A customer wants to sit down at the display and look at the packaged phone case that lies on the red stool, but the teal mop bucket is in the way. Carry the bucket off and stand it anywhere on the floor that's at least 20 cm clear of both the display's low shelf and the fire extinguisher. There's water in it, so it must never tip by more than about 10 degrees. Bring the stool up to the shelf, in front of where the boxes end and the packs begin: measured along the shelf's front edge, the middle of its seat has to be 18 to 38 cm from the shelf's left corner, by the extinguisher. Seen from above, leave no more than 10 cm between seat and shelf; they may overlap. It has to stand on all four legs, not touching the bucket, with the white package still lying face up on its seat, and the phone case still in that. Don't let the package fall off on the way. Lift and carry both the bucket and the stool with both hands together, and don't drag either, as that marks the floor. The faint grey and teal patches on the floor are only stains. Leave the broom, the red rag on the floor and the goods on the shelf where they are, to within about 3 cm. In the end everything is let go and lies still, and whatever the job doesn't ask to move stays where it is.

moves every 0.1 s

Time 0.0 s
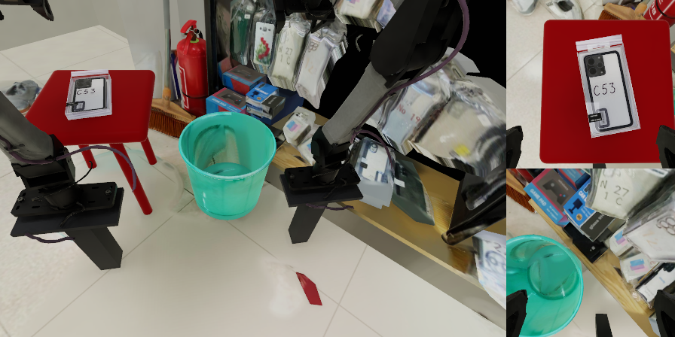C548 R533563426492589545598498521090 L384560401492586551598498518090

R497504493500495498500 L507504505500502501500
R493508487500489496500 L514509510499504502500
R487514474500482494500 L531518516498509502500
R484514466501477493500 L542524521497513502500
R481514459502474493500 L552529524496516502500
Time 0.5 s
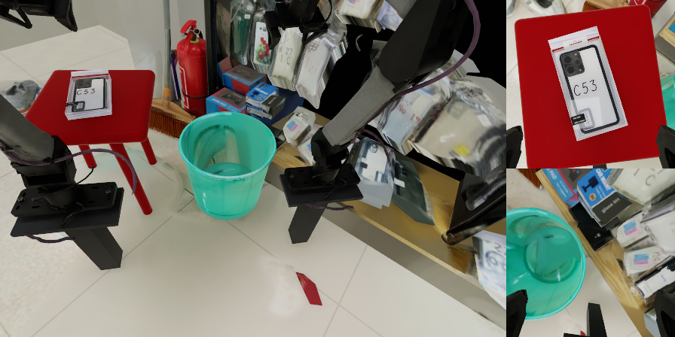C548 R528570417489592539592494539090 L396566405499588547600500503090

R480516458503472492500 L555532526495517503500
R480520458503471492500 L557535527495518503500
R479521460503471492500 L558536527494518503500
R479523463504471492500 L558536526494518502500
R478525464504470493500 L558536525494518502500
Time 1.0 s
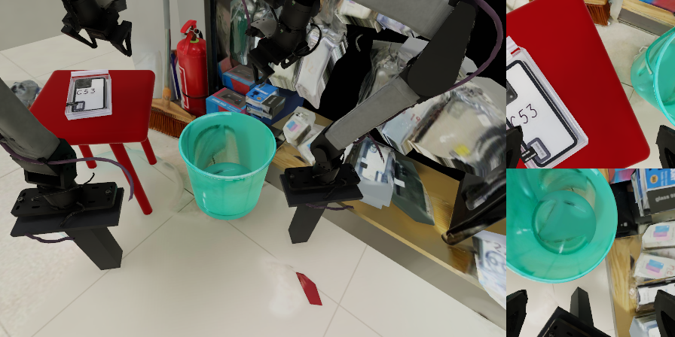C548 R517581397485594530566488574090 L421581413509593535596501473090

R479530466504469494500 L558536524494519502500
R480531468504469495500 L560536523494520502500
R480534471504469495500 L561533525495521502500
R480537472504468496500 L563529528497523501500
R481541476503467496500 L562529528497524500500
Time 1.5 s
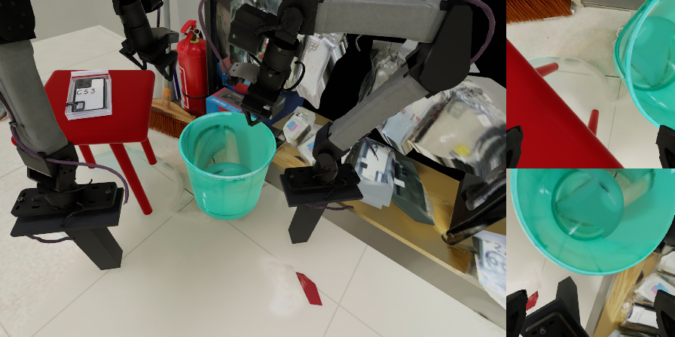C548 R511598382484596522527483595090 L444599421511597520586500449090

R482545478502467496500 L561534526496525500500
R483548481502466496500 L557541523494526500500
R483551481501465496500 L554546520493526499500
R487554484500465495500 L549552517492526499500
R489554486499466495500 L545555515492526499500
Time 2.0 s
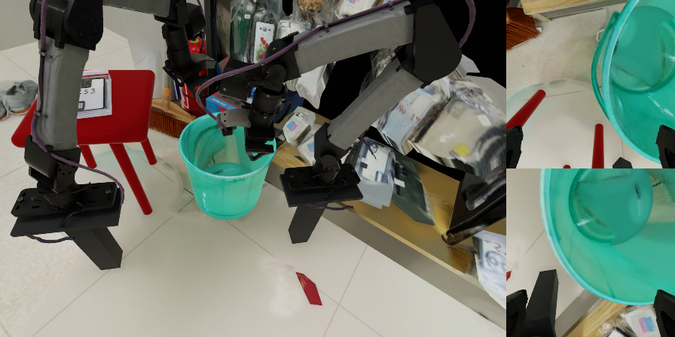C548 R510620375489598516485482597090 L463619431512599507568497427090

R494552489498469495500 L538555513492524499500
R497548490498471494500 L533553510492522499500
R500539492498477495500 L526543507493517499500
R503532492498482494500 L522535505494514499500
R501518494498488497500 L515520498495510499500
